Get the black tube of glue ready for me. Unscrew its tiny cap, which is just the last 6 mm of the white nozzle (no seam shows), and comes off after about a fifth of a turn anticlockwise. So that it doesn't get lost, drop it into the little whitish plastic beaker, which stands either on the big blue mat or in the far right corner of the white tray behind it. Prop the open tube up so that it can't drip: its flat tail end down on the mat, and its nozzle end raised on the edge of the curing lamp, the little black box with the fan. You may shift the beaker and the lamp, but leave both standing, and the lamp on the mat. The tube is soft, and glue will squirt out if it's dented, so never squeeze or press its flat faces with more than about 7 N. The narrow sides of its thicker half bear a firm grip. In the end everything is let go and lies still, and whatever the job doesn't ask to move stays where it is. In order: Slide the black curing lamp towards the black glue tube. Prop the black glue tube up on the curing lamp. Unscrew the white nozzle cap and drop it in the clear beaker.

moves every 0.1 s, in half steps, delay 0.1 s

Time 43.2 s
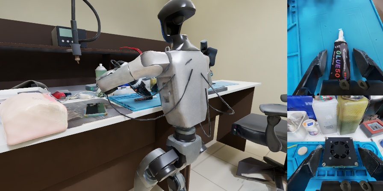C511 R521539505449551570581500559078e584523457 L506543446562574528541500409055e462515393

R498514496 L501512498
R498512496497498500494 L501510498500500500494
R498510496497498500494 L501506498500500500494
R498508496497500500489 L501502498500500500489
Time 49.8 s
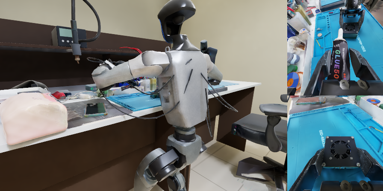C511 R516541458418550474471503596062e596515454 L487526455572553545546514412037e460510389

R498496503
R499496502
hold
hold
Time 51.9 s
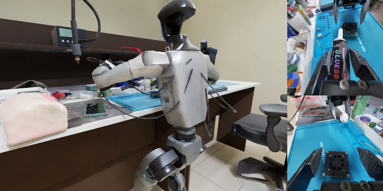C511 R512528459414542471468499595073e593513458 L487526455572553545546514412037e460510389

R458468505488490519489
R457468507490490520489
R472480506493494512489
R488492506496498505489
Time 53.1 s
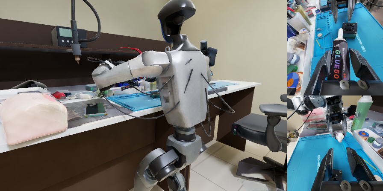C511 R503521460412529463461501592026e585516462 L487526455572553545546514412037e460510389

hold
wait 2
R492500497
R484498495
R478500493500500500495
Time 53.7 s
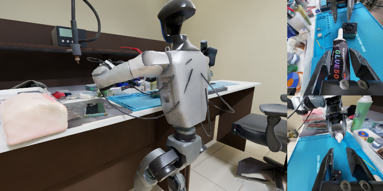C511 R503521460412529463461500592025e584516463 L487526455572553545546514412037e460510389

R481502492498500499495
R483504492
R485502493
R489504494
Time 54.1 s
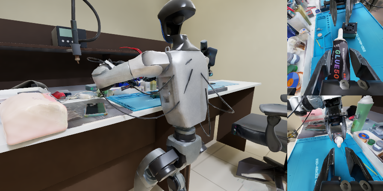C511 R500520459412529463461500592021e582517464 L487526455572553545546514412037e460510389

R489504494
R489506494
R488504493
R491504495500500500480
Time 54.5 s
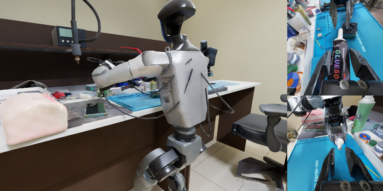C511 R498521458412529463461501592021e580517464 L487526455572553545546514412037e460510389

R494502498500500500480
R497502498500500500491
R498502499500500500491
R498502496500500500491
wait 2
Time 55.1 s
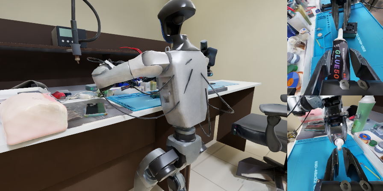C511 R497521458412529463462501592010e579518465 L487526455572553546546514412037e460510389

hold
hold
R500500497517492508491
R500500497535486514491
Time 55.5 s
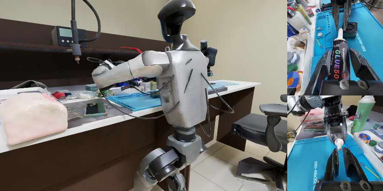C511 R497521458412529464462499592010e579518464 L487527455572553546546514412037e460510389

R501500498561478525491
R501500498578472533491
R501500498590470538491
R501500498594468538491
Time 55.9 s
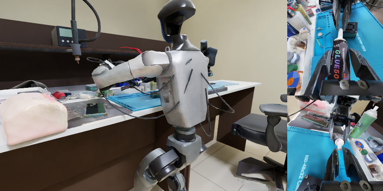C511 R497522458412529463454462580010e580519463 L487527455571553546546514412037e460510389

R501500498594468538491
R500500497594468538491
R498500499594468538491
R500498500594468538491
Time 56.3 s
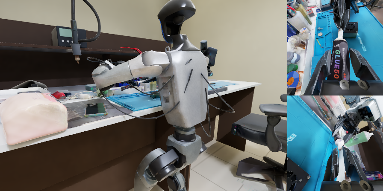C511 R497522459412531463456418536010e579520463 L487527455571553546546514413037e460510389

R501498498588470536491
R501498498580472534491 L504498501
R501496498559478526491 L504498501
R501496498539484518491 L506498499
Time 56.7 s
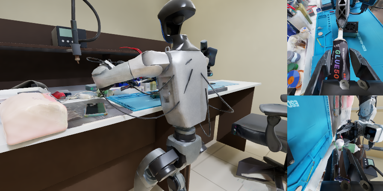C511 R497523460412531464473405483010e576521464 L486527455571553546547513413037e460510389

R504494498520492510491 L504498501
R507494501508496506491 L504498501
R510492503 L503498500
R513490503
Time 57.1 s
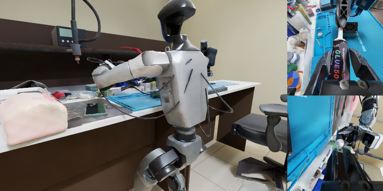C511 R498523460412532464480407469010e576521464 L487527455572553546546514412037e460510389

R513490505
R514490508 L496500499
R514492508 L493504499
R509494507 L493504499
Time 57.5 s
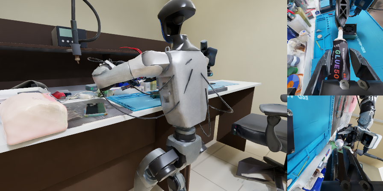C511 R499522460412531463481407468010e577520464 L488526455573552545544515412037e460510389

R505494504 L493504499
R503494502 L494504501
R503494502 L497502500
R503494502
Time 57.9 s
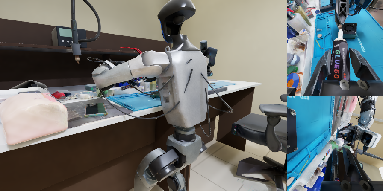C511 R500522460412531463480407468010e577520464 L488526455572552545545514412037e460510389

R503496502
hold
hold
hold
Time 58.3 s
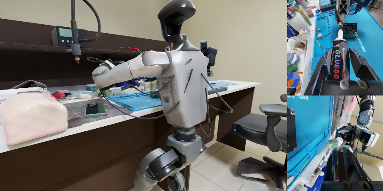C511 R500521461412530463481407469010e578519464 L487526455572552545546514412037e460510389

hold
R500498523501508493491
R500496546503514487491
R496494570506522479491
R494496579506526477491
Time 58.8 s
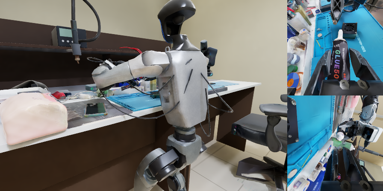C511 R501520464412533467477408469010e578517465 L488526455572553545545514412037e460510389

R496500560504520482491
R494504559502522481491 L504498501498502496500
R492504565503526477491 L512492501497504495500
R486504576507532472491 L520488500493504492500
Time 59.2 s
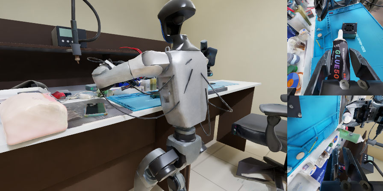C511 R500520477413546481460413470010e576511469 L488526455572552545545513412037e460510389

R488508574507532472491 L526484500491506488500
R484514569506534469491 L534484499490508487500
R482516565506534469491 L537484501488510486500
R480520561508534471491 L540488501488508486500
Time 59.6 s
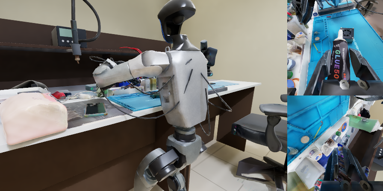C511 R497520488420560498442422476010e571507472 L492524456576550541543507410037e460510392

R479522560508534471491 L543492501487510485500
R476524553508534471491 L543498501487510485500
R475524549508536471491 L546502503487510485500
R477524543509534472491 L542512502488508486500e505502519
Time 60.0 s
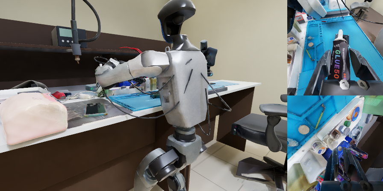C511 R493523496430571512428432485010e564505473 L498523456582547534539498408037e461510395

R479520537510530475491 L536516503490506490500e506504515
R483516532509524479491 L532516502492506491500
R491508521507516488491 L522508502497504495500
R492506517506512489491 L514510501497504495500
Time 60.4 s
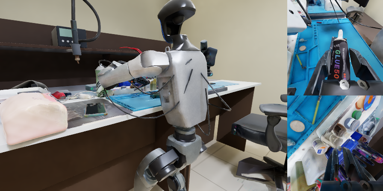C511 R489527501445580525417444497010e554504473 L504525456586543528535490407037e462511398

R490502513507510491491 L513512500497504495500
R489504511507510491491 L514512501498504496500
R490500513507510491491 L513512500
R489498511507510491491 L513512500498502499500
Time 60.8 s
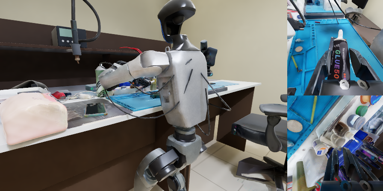C511 R487530503451582529414448502010e551503473 L506527457587542526534488407037e463513399

R487498510507510491491 L513512500
R489500511507510491491 L514510501498504496500
R493496509507506495491 L510508500
R497492508507502498491 L507504501
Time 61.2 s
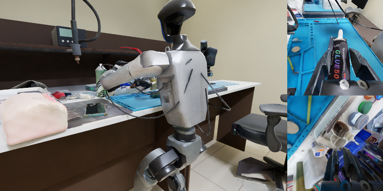C511 R486531503457584532412452506010e547502472 L508529457588541526534486407037e464514400

R498488506507500498491
R496488505506500499491 L504500498
R498490503506500499491 L504500498
R496488502506500499491 L504500498
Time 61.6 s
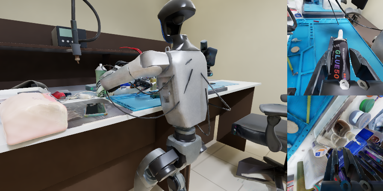C511 R486531504457584533412453507010e546502472 L508530457588541525534486407037e464514400

R496490502
R499494502
hold
hold
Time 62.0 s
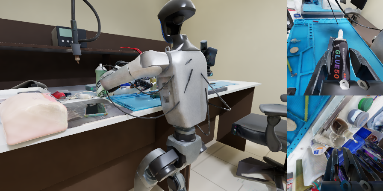C511 R485530504458584535412453505010e546502472 L508530457588541525533486407037e464514400

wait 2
R493502502 L500512500
R490504503 L500520500
R491506505 L500526500499502502500
R495506506 L500518500
R492506507 L498516499
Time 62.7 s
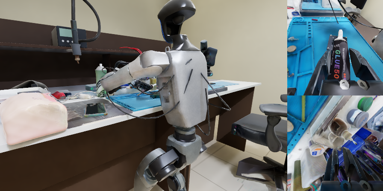C511 R484530505458584535412453506010e545501471 L508532457588540524532485406037e465516400

R489506507 L498516499
R489508507 L500516500
R492508507 L500512500
R496510505 L500506500
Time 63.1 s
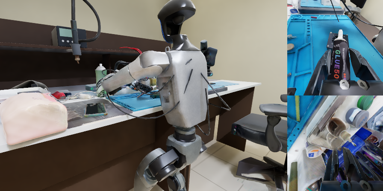C511 R483531506458584535412453506010e543501471 L508535457588541524532485406037e465517400

R495512503
R498510503
R500506503
hold
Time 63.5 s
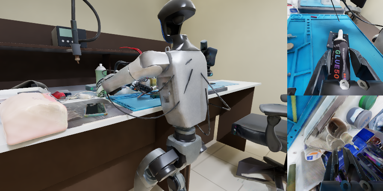C511 R482533506458584535412453506010e542501470 L508535457588541524532485406037e465517400

hold
hold
R500500500500500500514 L500502500500500500520
R500500500500500500511 L500502500500500500520
R500500500502500501508 L500500500500500500513
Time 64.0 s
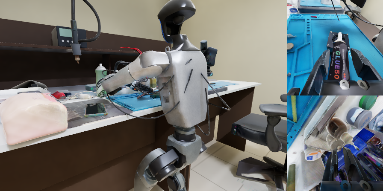C511 R482533506458584535412453506012e542501470 L508535457588541524532485406043e465517400

hold
hold
R502504501
R502504501
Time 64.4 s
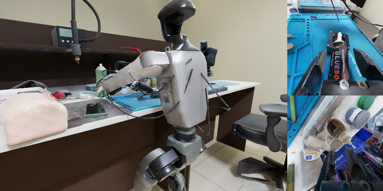C511 R482532506457583535412452505020e542501471 L509535457588541524532486406056e465517400

R502504501
hold
hold
hold
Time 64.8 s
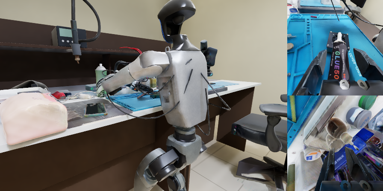C511 R482533506457583535412453505020e542501471 L508535457588541524532485406056e465517400

hold
R505492497 L497494500
R509484492 L497488500
R518466486 L496474499
R525452481 L496460499
R529446482497510508500 L492440497
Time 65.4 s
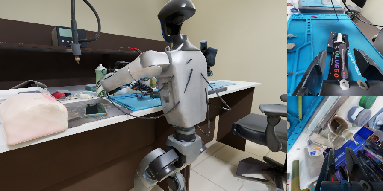C511 R485530506459583537411454505020e545501471 L508534457588542524532485407056e464515400

R528442484495520513500 L490428497
R527446488494530518500 L494448498
R526444493493538522500 L500474497
R528446497494542523500 L501492498
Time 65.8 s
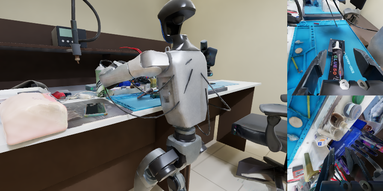C511 R490522503458582540416449517020e550501473 L506525456588542524532485406056e463511400

R530446501494542523500e521480506 L502494501
R530450501496540522500e519472508 L500494500
R527462498494534518500 L500494500
R515474491493526515500 L500496500
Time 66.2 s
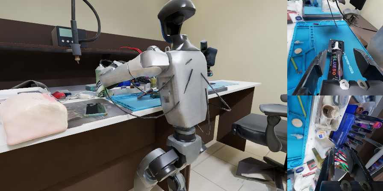C511 R495513503459577548430440537020e553499474 L506524456588541523532485406056e463511400

R513480500498518509500 L502498501
R512478501501516508500e508474503
R512478501499514507500e510470503
R510482500498514509500
